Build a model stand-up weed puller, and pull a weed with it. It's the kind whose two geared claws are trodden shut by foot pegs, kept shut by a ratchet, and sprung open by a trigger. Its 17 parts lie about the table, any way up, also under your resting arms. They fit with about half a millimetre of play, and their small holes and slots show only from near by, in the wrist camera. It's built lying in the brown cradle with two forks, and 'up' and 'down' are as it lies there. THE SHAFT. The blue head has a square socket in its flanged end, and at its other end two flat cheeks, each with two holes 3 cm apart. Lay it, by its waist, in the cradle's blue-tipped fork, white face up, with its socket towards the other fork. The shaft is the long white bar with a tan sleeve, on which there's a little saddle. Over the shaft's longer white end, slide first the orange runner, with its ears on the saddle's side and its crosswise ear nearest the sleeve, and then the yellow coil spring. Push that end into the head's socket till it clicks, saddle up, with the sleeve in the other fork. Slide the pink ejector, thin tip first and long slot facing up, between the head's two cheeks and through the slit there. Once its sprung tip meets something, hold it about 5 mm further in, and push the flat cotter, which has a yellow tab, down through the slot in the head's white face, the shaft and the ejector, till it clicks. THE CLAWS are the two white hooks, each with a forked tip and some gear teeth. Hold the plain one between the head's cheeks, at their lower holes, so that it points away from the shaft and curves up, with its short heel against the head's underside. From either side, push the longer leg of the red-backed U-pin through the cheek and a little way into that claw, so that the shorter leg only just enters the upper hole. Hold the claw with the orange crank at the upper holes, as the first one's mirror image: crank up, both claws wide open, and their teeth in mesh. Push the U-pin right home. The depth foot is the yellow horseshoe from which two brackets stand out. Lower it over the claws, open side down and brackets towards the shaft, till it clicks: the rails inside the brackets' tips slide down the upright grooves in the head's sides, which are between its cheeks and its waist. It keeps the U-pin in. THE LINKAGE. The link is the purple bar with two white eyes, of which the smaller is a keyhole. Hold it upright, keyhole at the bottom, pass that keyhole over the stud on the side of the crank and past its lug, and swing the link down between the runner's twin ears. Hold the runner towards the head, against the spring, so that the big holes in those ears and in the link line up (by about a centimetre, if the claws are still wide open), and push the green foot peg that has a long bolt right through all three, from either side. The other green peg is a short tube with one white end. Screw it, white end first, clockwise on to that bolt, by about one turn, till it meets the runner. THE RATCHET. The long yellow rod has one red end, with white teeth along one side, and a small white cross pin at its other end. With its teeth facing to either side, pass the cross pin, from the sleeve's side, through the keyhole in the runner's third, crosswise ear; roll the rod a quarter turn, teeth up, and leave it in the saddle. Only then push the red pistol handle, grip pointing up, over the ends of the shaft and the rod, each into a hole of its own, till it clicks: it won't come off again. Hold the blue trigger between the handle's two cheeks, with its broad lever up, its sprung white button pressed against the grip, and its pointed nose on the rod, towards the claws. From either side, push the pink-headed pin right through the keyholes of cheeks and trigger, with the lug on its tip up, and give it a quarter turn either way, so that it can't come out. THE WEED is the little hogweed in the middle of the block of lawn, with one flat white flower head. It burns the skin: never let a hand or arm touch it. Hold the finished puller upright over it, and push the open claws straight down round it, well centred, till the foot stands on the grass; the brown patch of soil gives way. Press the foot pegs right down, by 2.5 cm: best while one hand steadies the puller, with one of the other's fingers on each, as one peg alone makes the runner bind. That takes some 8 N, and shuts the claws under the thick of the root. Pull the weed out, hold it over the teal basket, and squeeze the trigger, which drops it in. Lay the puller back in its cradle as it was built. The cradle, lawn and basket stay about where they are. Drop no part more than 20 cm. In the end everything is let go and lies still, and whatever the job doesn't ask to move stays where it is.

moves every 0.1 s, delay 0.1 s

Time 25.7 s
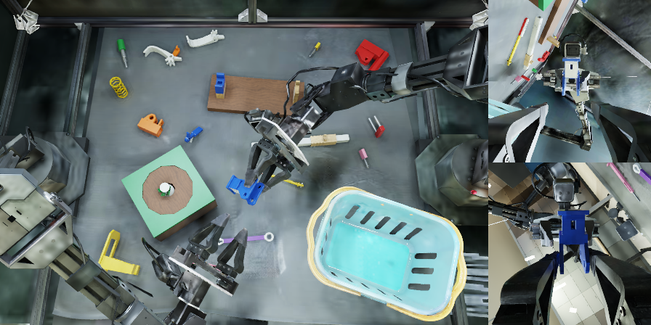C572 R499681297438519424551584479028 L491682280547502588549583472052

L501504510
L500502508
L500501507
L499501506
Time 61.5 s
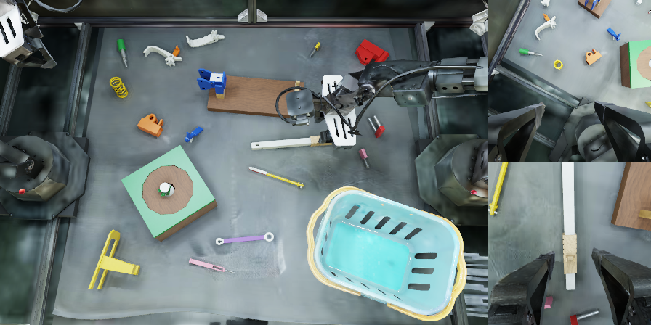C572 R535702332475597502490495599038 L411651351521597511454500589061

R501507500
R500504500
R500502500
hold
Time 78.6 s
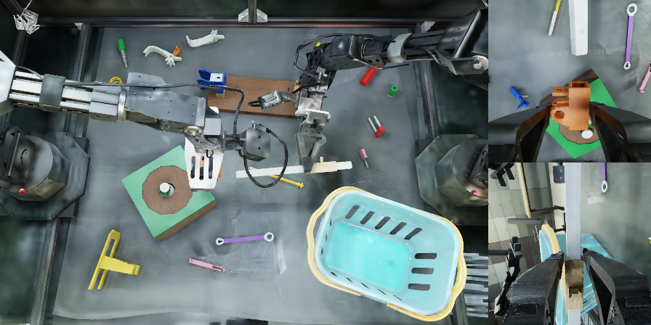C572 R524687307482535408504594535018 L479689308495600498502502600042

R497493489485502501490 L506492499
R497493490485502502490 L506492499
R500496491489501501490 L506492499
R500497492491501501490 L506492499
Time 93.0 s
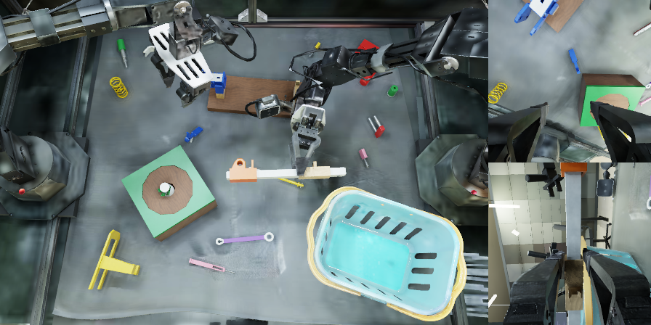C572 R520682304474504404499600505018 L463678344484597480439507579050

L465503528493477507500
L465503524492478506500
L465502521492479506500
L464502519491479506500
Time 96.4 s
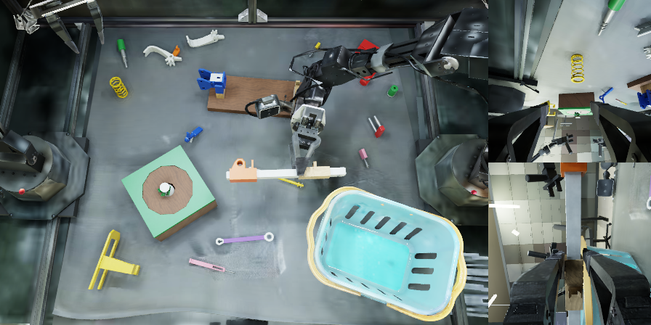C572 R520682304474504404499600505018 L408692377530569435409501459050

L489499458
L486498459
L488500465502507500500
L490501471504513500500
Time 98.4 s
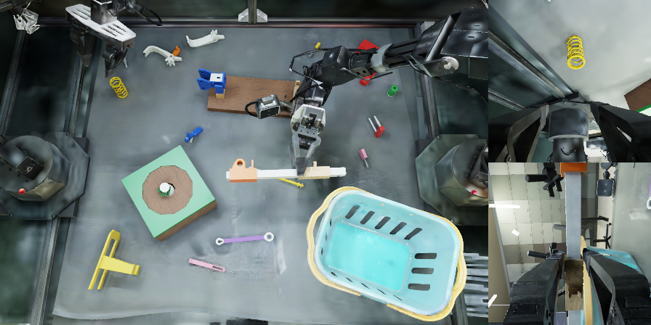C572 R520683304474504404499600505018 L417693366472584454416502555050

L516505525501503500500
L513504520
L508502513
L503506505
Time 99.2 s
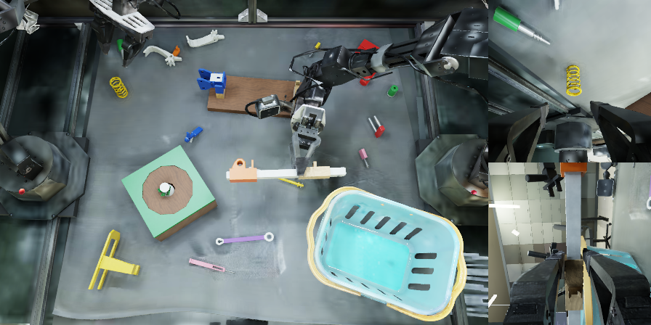C572 R520683304474504404499600505018 L423697375471586457419502559050

L496510495
L496510495
L496509495
L496506495
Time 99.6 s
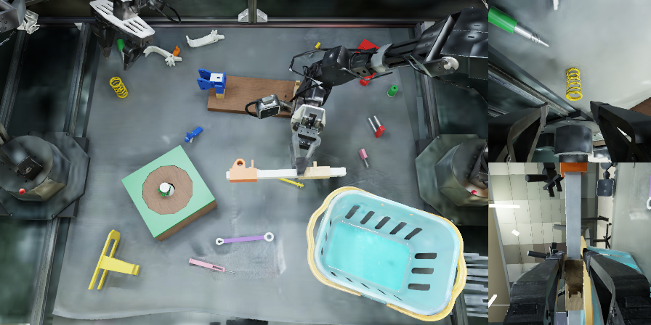C572 R520683304474504404499600505018 L423700375471586457419502559050

L496503496
L497502497
L497502497
L497502497
L497502497
L497501497
L497501497
L497501497
L497502497
L497502497
L498501498
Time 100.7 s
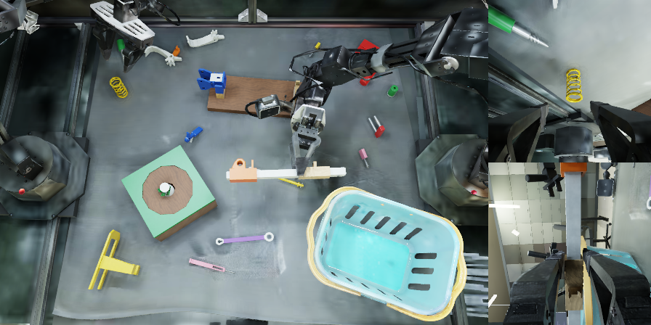C572 R520683304474504404499600505018 L422701374471585457419502559050

L498501498
L498501498
L498501498
L498501498
L498501498
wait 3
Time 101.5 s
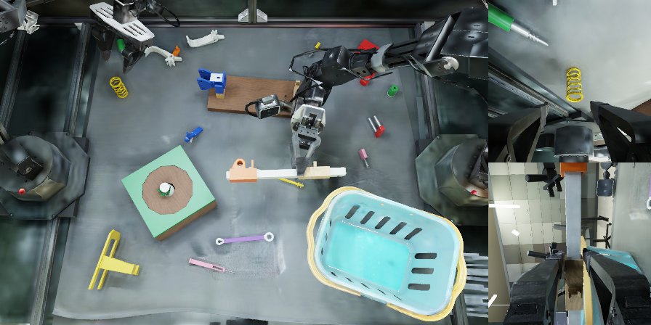C572 R520683304474504404499600505018 L422701374470585457419502559050

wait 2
L497506496
L495512492
L494516490
L495515491501501500500
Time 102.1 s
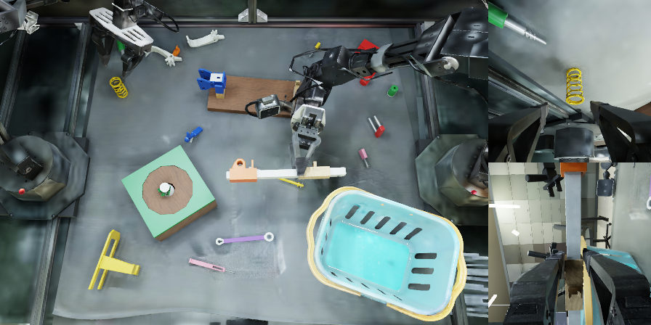C572 R520683304474504404499600505018 L421704372470584456419502559050

L496509494
L497506496
L498506496
L499503497
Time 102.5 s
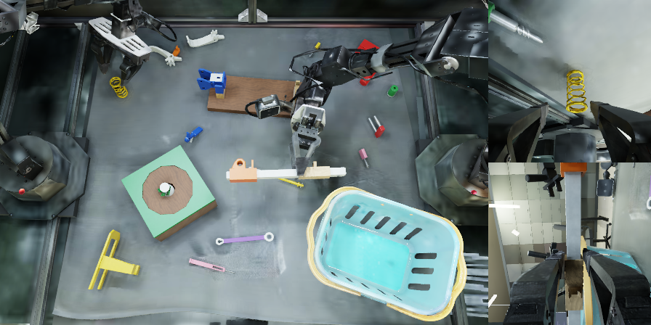C572 R520683304474504404499600505018 L419709369469584456419501559050

L499503497
L499504497
L499504498
L499505498
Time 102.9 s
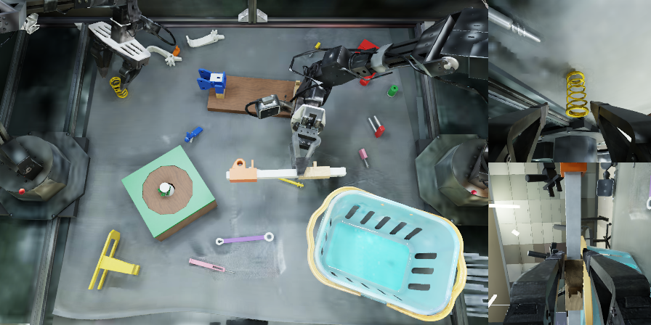C572 R520683304474504404499600505018 L418711368469584456419501559050

L498505497
L499505497
L500503498
hold
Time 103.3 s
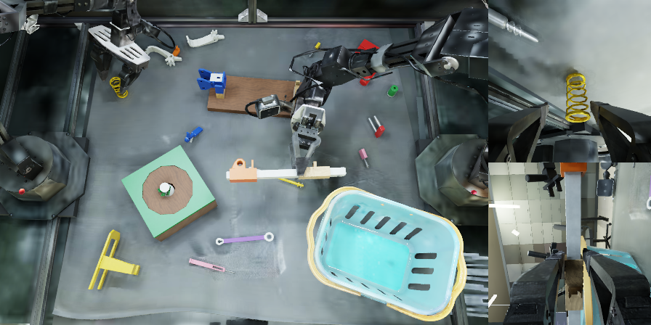C572 R520683304474504404499600505018 L417712367469585457420501559050

hold
hold
L500500499500500500460
L500500499500500500460
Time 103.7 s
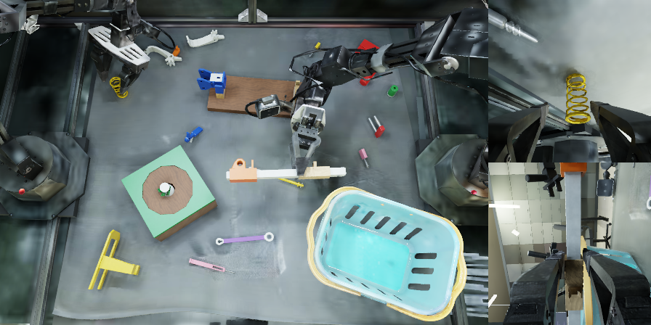C572 R520683304474504404499600505018 L417713367469585457420501559043

L501499500500500500464
L501499500500500500477
L501499501501500500478
L501499501501500500477
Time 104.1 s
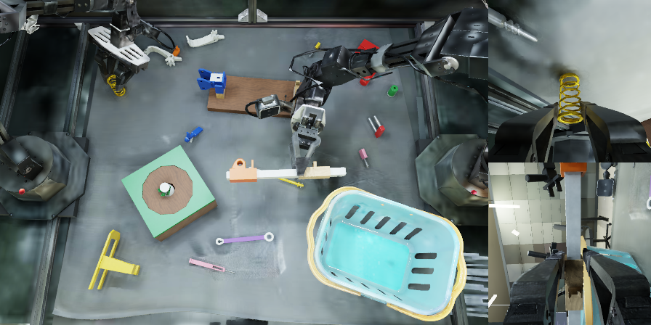C572 R520683304474504404499600505018 L417713367469585457420501559024

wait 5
R499501499507502498490 L501485500
R499501497514504496490 L502471500500500499490
R499499496520506496490 L510471494496503494490
R499498496522507496490 L520478490494507488490
R499499495522506495490 L525489485492510484490
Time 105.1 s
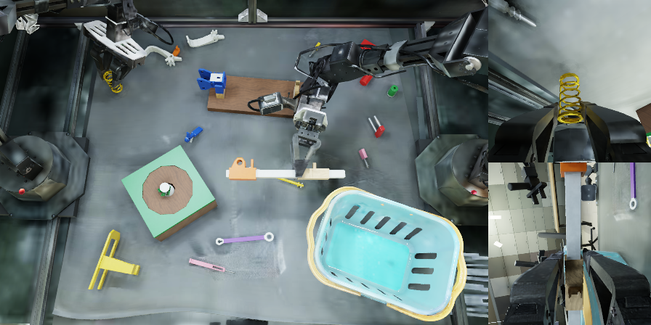C572 R520683304469521407506598521018 L418706365471584455421505561024

R499498494521506495490 L528495484492510483490
R499499495521506496490 L528498483492510482490
R499499495522506496490 L528500482492510482490
R499499495522506495490 L527500480492510481490
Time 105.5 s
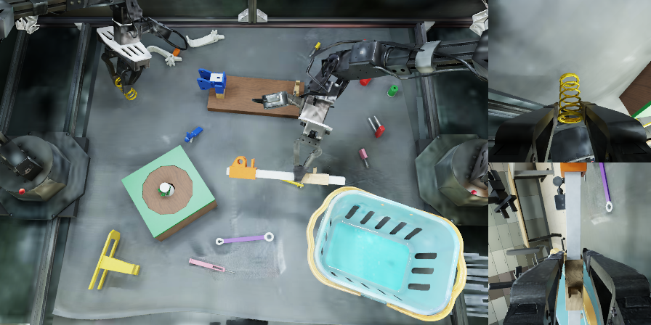C572 R519683302464546419515589544018 L428704359482585450433527569024

R498499495522506495490 L527499480492510481490
R498499496522506496490 L527498480492509481490
R498499496522506496490 L527497480493509481490
R497499497522506496490 L527497480493509481490
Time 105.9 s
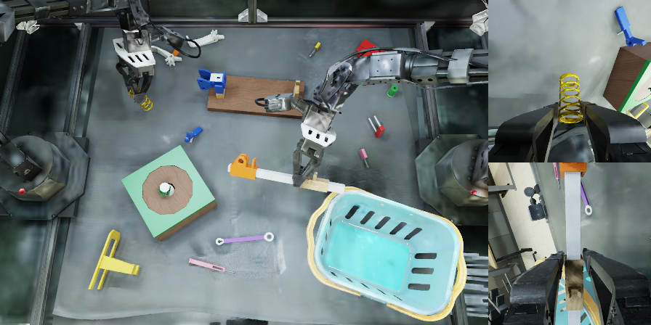C572 R519683301463568437526573563018 L437703352494582444450546573024

R497499497522506497490 L527496480494509480490
R496498498523506497490 L527495480494508480490
R494495499523505498490 L527494480495508479490
R492493499523505498490 L527493481495507479490
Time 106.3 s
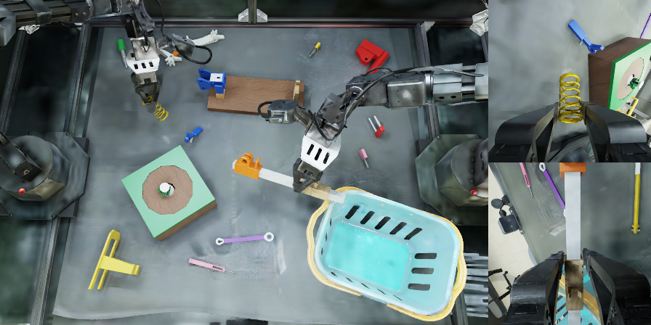C572 R520684299466585459538552576018 L447701345506578438471561574024

R490492500523505499490 L527492481496507479490
R490491499523505499490 L527491482496507479490
R490491499523504499490 L527490482497507478490
R490491498523504499490 L527489482497506478490
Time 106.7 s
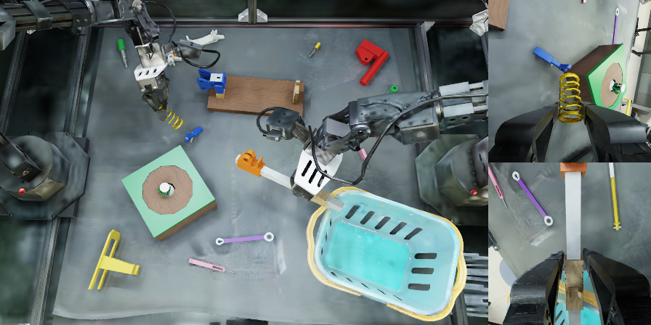C572 R520684297471594485548528583018 L456698339519572434494568573024

R490493498523504498490 L527489483498505478490
R491495498522504498490 L527488484498505478490
R491495498522505497490 L527487484498504478490
R490494499515503500490 L527486485499504478490
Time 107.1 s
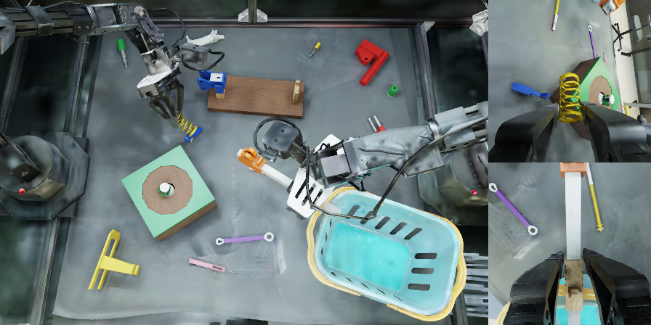C572 R520683296477596512555503584018 L464694333532565431518568571024

R490494499507500502490 L526486486500503477490
R491494500502500503490 L526485487500502477490
R491495500501500503490 L525485488500502478490
R491495501 L517489492500501485490
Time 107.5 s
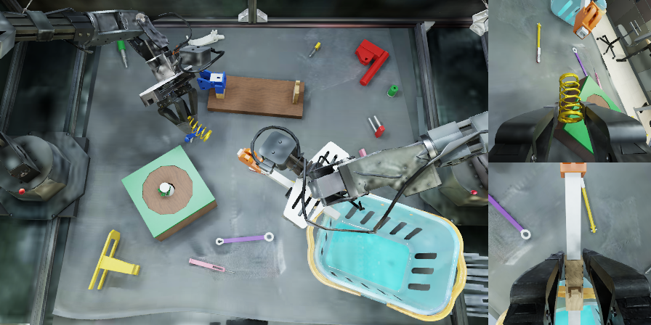C572 R519683295479595521555494583018 L473689328544555429538560570024

R491495500 L515491492500500489490
R491495500 L515492493501499490490
R491495500 L516492493501500490490
R491495500 L514493494500500491490
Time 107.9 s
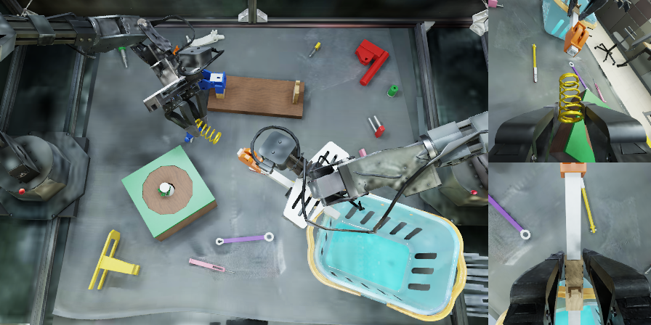C572 R519683295479595521555494583018 L478686325551550430546553571024

R491495501501501503490 L509495496500500494490
R493497500 L508497497499499497490
R496498500 L508499496
R497498499 L508500495
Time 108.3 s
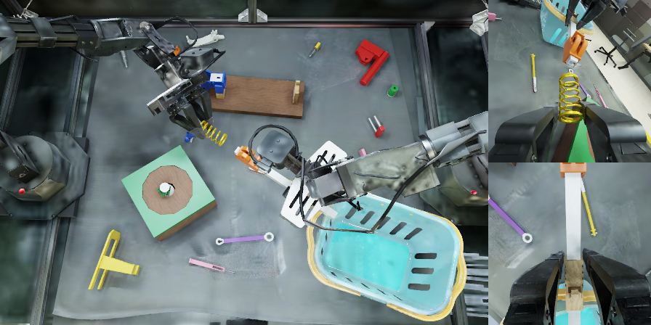C572 R518682295478595522556494583018 L480685324553547430549550571024

R497497499 L509500494
R497498499 L509500496
R497498499 L507500498
R497498499 L505499500
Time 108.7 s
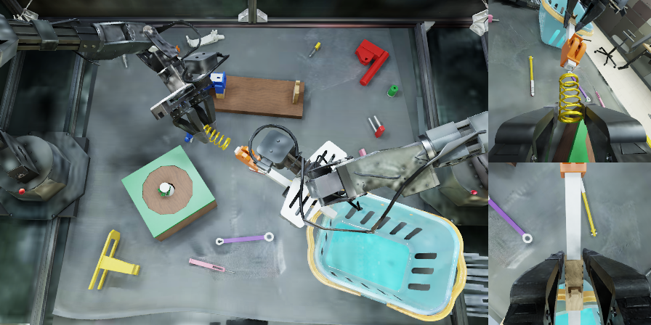C572 R518682296477595522556494583018 L482685322553547430549550571024

R497498499 L505499502
R497498499 L504500502
R498499499 L504500502
L504500502
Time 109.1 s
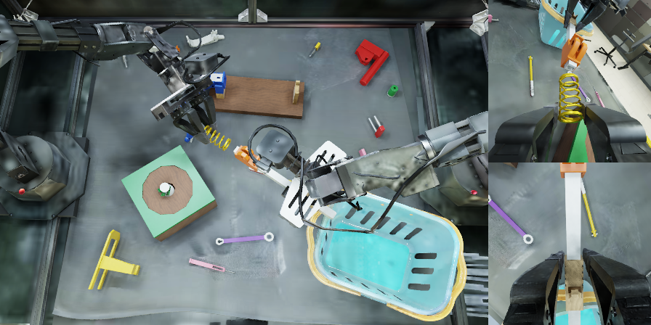C572 R518682296477595522556495583018 L482685321553547430549550571024

L504500502
L504500502
L504499502
L503498501
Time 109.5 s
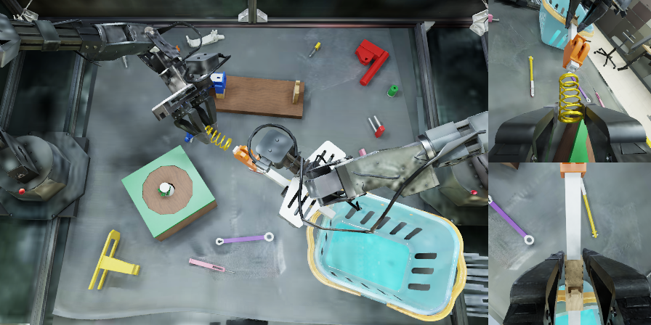C572 R517682295477595522556495582018 L483685322554547430549551571024

hold
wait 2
L502498498500502499490
L503497496500503499490
L504496494500504499490
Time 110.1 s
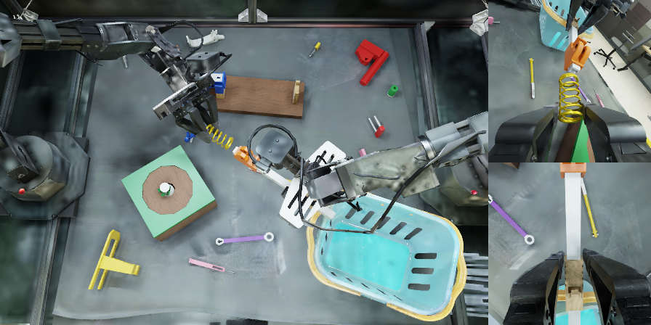C572 R517682295477595522556495583018 L483685322554546429550551571023

L504496493500504499490
L502498495
L501499498
hold
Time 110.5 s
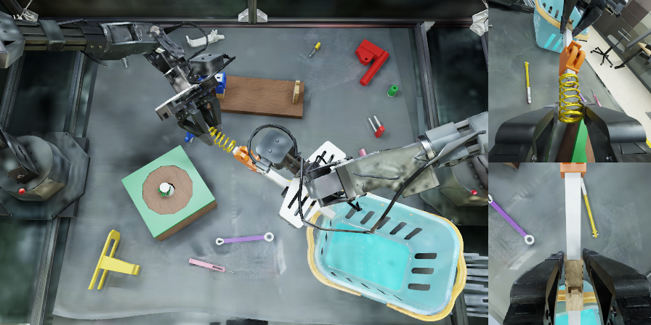C572 R517682295477595522556495583018 L485683320552545428553550569023

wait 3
L501501497
L503502494
L503502496
L502501498
hold
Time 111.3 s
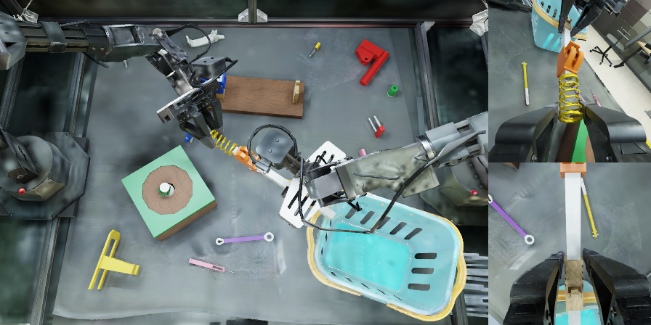C572 R517682295477595522556495583018 L485684318551545427553550568023

hold
L502500499
L504500499
L505500498
L505500498
L506500497
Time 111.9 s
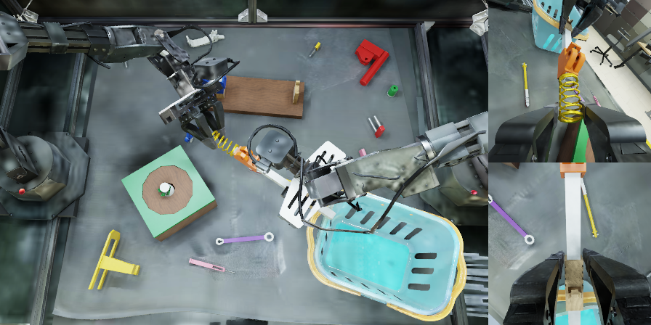C572 R517682295477595522556495583018 L486684318551545427553550569023

L507500496
L506499497
L506499497
L507500497
